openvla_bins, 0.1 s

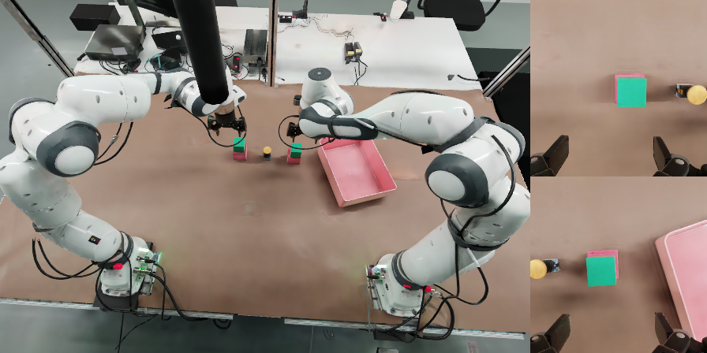R 163 -146 1108, 0 45 89, 100 5 -2, 85. L -149 -172 1119, 0 46 89, 100 4 -2, 85. Camera 1133, 1 -45 -89

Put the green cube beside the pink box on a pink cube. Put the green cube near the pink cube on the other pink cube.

done
